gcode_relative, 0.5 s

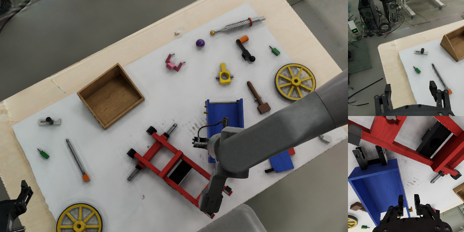R 350 -130 104, 31 -8 -95, 57 81 12, 20. L 465 317 194, 78 -22 -58, -28 -96 -1, 70. Camera 189 64 1038, 27 -16 -95, -51 -86 0

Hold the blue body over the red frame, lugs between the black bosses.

T1 G91 G1 X0.5 Y-9.9 Z-6.2 A-10.7 B-4.4 C5.2 S20.2
